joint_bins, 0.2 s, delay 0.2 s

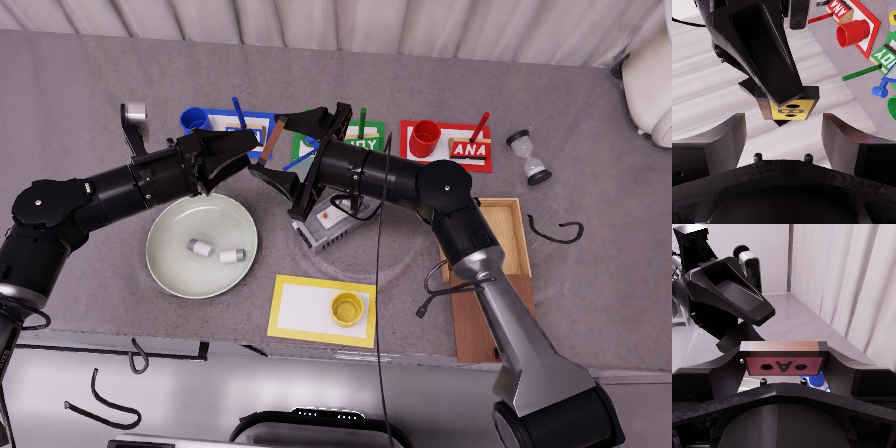R joints 24 113 -103 83 47 89, 437 69 278, 32 94 -15, 95 -32 3, 72. L joints -3 94 -80 -82 52 18, 424 103 287, 54 -81 -21, 12 32 -94, 61. Camera 152 -26 762, 35 1 -94, 5 -100 1

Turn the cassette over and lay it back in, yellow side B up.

128 128 128 128 128 128 94 125 131 126 127 125 129 179
